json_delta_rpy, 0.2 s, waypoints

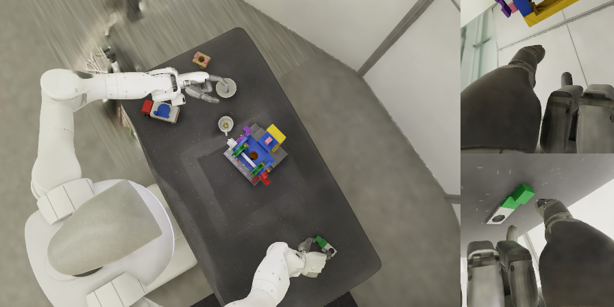R 594 -386 53, 42 12 -90, -30 95 -1, 38, tips -51 -74 197, -47 -118 196, -23 -77 97, -4 -81 91, 15 -88 82. L 544 269 212, 36 -92 -15, 89 39 -25, 40, tips -47 73 199, -45 122 198, -21 75 100, -1 76 94, 18 83 84. Camera 385 -87 1322, 8 14 -99, 87 -50 0

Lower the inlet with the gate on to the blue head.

{"right": {"position": {"x": 1.9, "y": 2.1, "z": 2.1}, "rotation": {"roll": -0.2, "pitch": -0.3, "yaw": 0.4}, "grip": 0.42, "thumb": {"thumb_x": 0.0, "thumb_y": -0.2, "thumb_z": -0.1}, "index": {"index_x": 0.2, "index_y": 0.4, "index_z": -0.1}}, "left": {"position": {"x": 2.3, "y": 51.2, "z": -21.0}, "rotation": {"roll": 10.4, "pitch": 2.5, "yaw": 0.7}, "grip": 0.56, "thumb": {"thumb_x": -1.7, "thumb_y": -3.7, "thumb_z": 0.8}, "index": {"index_x": -1.8, "index_y": 4.9, "index_z": 0.9}}}
